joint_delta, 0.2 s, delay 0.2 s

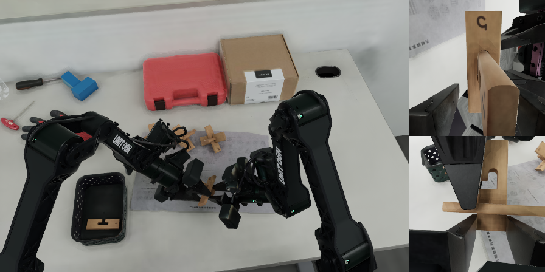R joints 19 139 23 75 -40 -23, 248 -86 116, 29 81 -51, 91 -40 -12, 29. L joints -38 140 66 2 54 -29, 238 -53 126, -33 -77 -55, -13 -54 83, 43. Camera -136 -28 949, 56 -5 -83, -9 -100 0

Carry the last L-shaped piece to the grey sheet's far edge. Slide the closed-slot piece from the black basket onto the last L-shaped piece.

R496361632063515372471 L557427465385501569501
